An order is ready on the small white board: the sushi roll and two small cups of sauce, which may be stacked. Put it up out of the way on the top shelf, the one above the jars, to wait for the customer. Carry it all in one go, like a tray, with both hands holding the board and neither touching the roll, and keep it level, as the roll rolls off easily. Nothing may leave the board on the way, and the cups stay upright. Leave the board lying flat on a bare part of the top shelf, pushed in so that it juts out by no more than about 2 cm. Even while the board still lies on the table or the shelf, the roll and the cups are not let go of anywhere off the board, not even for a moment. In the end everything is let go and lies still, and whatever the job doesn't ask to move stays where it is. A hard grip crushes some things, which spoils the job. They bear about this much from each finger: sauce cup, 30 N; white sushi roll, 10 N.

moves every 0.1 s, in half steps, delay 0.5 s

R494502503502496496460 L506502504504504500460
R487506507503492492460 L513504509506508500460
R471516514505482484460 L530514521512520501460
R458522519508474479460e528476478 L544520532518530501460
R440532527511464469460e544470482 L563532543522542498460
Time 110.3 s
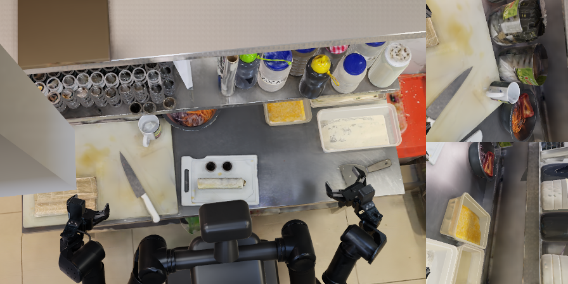C574 R607959352453525584587502549107e589979246 L395961327520559578597501474107e415968228

R429544530511458461460 L576538552526552498460
R411550537514450457462 L591546564524560498460
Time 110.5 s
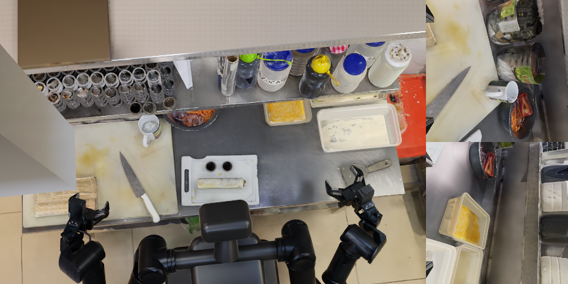C574 R606959353451526584586499551079e589979246 L397961328522557579596502471081e417969227

R404552544516448455476 L600550571520564500472e458508551
R398554548516446455492e573484558 L606552577517568507488e436504575
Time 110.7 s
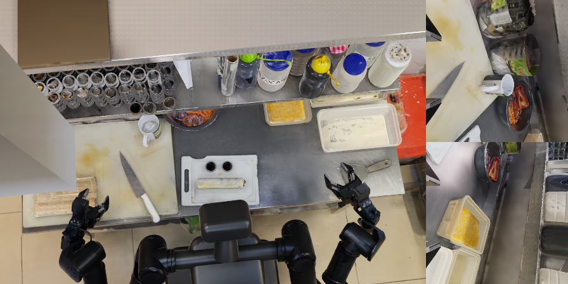C574 R602961355446526580581489558054e591977245 L401962332530552580592506461056e419970227

R398554548516446455500e576482575 L604554577515568513500
R402556546516448453500 L604554577514566525500
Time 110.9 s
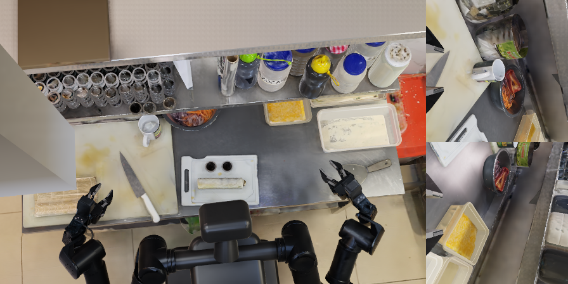C574 R596965358440531573569475568025e596975245 L408965337545544578583512445028e421971228

R402554548518448453500 L602554577515566533500
R402554546518446453500 L602554575520566544500
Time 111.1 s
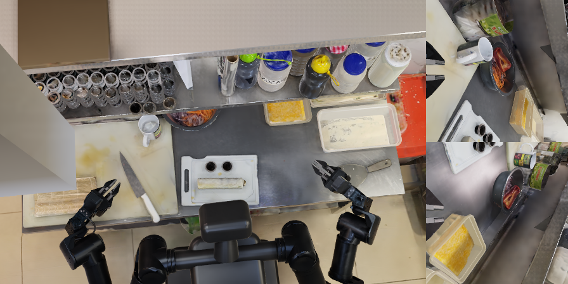C574 R586970363433538564550460577000e602974248 L418970344561538569569518429000e417972232

R406554548518446453500 L600556579526562550500
R410556549518448453500 L600554577534562555500
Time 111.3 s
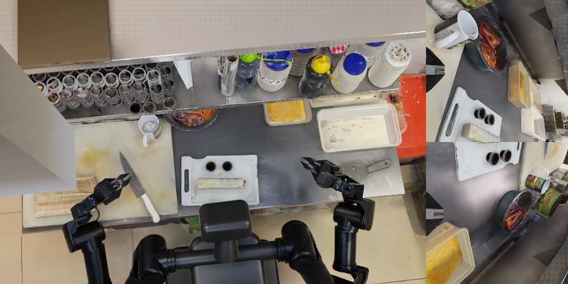C574 R576976367429547553527449581000e609973256 L429976352574538555548525416000e411972241

R410556549520448453500 L596554576541562560500
R418550545520448455500 L589548570544560554500
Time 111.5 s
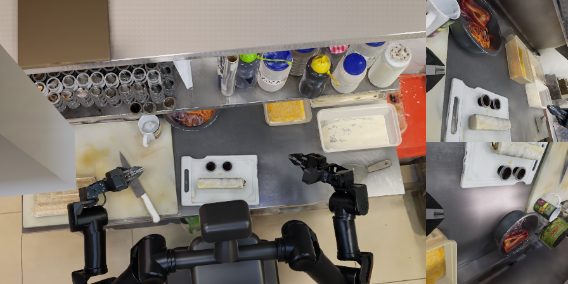C574 R567982372429556544503441581000e615971266 L439982359580545539524535409000e404972254

R428542544518452457500 L581544563544558550500
R443530537515462467500 L562536551539548537500
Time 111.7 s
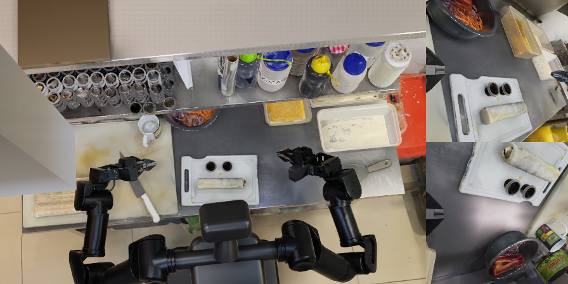C574 R557989376432565534478438575000e620968278 L448988367578558526496545411000e401971269

R449524530514468475500 L551528540534540529500
R470516522509478483500 L530522527522526520500
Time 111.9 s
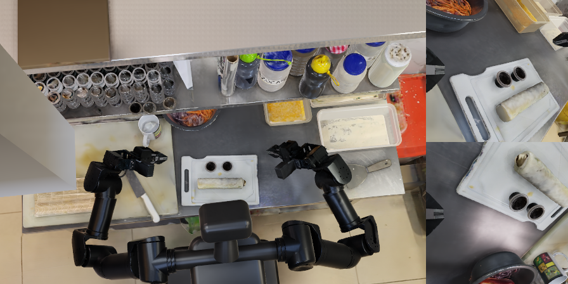C574 R548996380439575526454439565000e620967291 L457995374568571519466553422000e403970282

R479508512505488490500 L525510514511518509500
R491502509502496494500 L511504507506508504500
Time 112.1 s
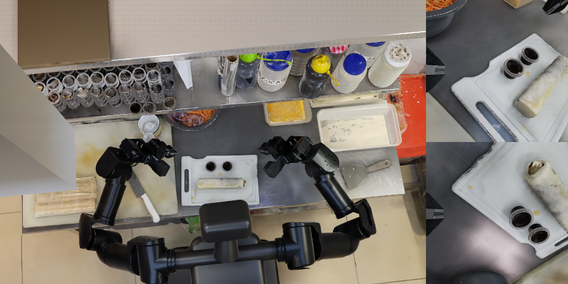C574 R542999384448583521434446552000e617967303 L465999381557580518441555441000e407970294

R496502502 L506500504
hold
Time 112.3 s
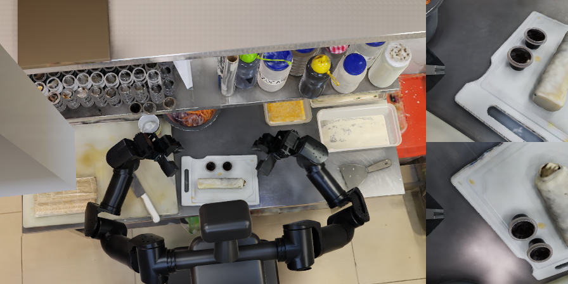C574 R537999387454587519423450541000e613967310 L470999385550584521427554457000e410969300

hold
hold
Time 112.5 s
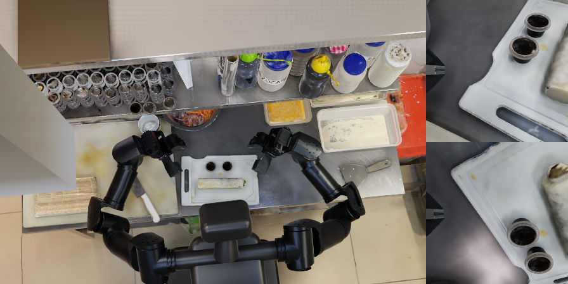C574 R535999388456588519420452536000e611967313 L472999386548585521423553465000e411968303

R500506498 L502506498
R500512498 L502512496
